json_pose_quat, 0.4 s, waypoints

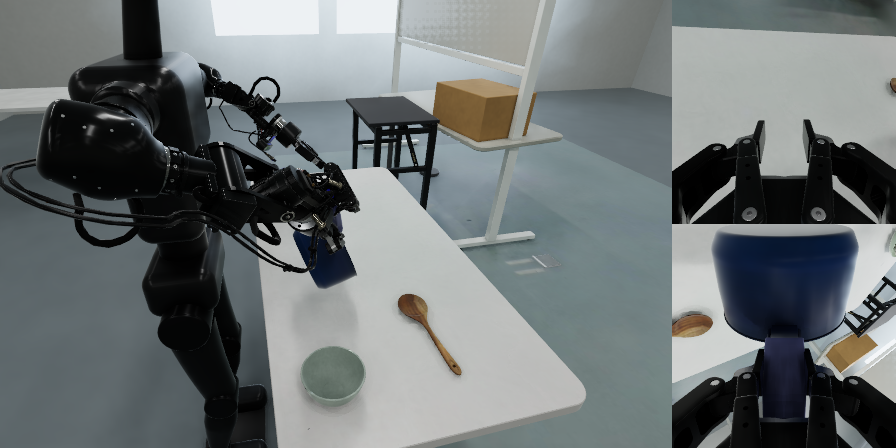R 354 -245 238, 44 61 -66, -28 79 55, 36. L 401 232 192, 68 -39 -62, -26 -92 29, 39. Camera 223 -918 657, 17 84 -51, 98 -19 0
{"right": {"position": [0.354, -0.245, 0.238], "rotation": [0.265, -0.063, 0.908, 0.319], "gripper": 0.036}, "left": {"position": [0.401, 0.232, 0.192], "rotation": [0.191, 0.898, -0.062, 0.392], "gripper": 0.039}}

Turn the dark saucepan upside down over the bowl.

{"right": {"position": [0.269, -0.389, 0.252], "rotation": [0.280, 0.143, 0.912, 0.265], "gripper": 0.000}, "left": {"rotation": [0.191, 0.898, -0.061, 0.392]}}
